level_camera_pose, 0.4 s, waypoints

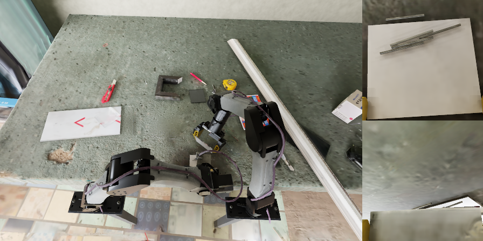R 128 796 379, -35 83 -44, 75 -3 -66, 90. L 98 822 263, 5 81 58, 100 1 -10, 90. Camera 835, 2 84 53, 100 -2 0
R532699345465583456575497434090 L525705316505581558600501490090

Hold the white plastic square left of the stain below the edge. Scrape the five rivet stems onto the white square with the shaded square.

R531701342466582455577497436075 L523701310505578562600501491076
